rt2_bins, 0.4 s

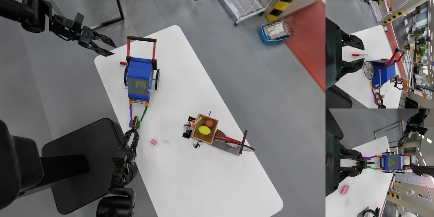R 346 -23 66, 48 74 -46, 84 -55 0, 12. L 421 409 141, 68 -42 -60, -55 -83 -3, 36. Camera 449 -166 899, 10 22 -97, 91 -42 0

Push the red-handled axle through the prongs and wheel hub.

0 128 128 128 128 128 128 255 122 131 93 126 131 128 156
